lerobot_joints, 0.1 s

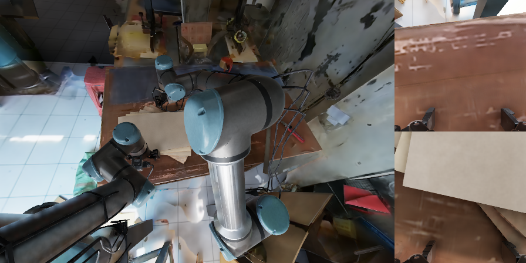R joints 102 -51 88 -125 -90 1, 634 -28 6, -1 0 -100, -19 98 0, 87. L joints 42 -86 142 -147 -90 -41, 333 127 2, 2 0 -100, 13 99 0, 88. Camera 81 -1 757, 43 -19 -89, -21 -97 10
{"right_j1.pos": 102.4, "right_j2.pos": -51.5, "right_j3.pos": 87.6, "right_j4.pos": -125.5, "right_j5.pos": -90.2, "right_j6.pos": 1.3, "right_grip.pos": 100, "left_j1.pos": 41.6, "left_j2.pos": -85.9, "left_j3.pos": 142.5, "left_j4.pos": -147.4, "left_j5.pos": -89.6, "left_j6.pos": -41.1, "left_grip.pos": 100}

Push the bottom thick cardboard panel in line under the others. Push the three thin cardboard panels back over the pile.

{"right_j1.pos": 104.3, "right_j2.pos": -50.3, "right_j3.pos": 85.7, "right_j4.pos": -124.3, "right_j5.pos": -90.1, "right_j6.pos": -0.8, "right_grip.pos": 100, "left_j1.pos": 42.3, "left_j2.pos": -84.6, "left_j3.pos": 140.8, "left_j4.pos": -146.9, "left_j5.pos": -89.5, "left_j6.pos": -43.3, "left_grip.pos": 100}
